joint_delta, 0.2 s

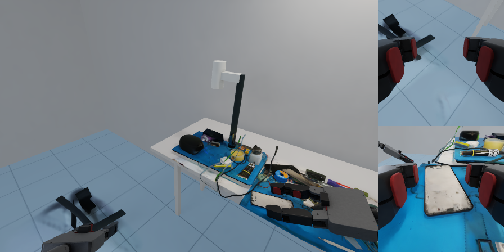R joints 146 -29 -1 50 1 67 -120, 645 -351 30, 47 83 -30, 87 -49 0, 106. L joints -82 -91 107 -96 22 43 -27, 709 413 -241, 75 0 -66, 0 -100 0, 106. Torso joints 435. Base. Camera 128 0 612, 90 -1 -44, -1 -100 2

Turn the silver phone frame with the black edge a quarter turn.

R498498500496502501498500 B500500500
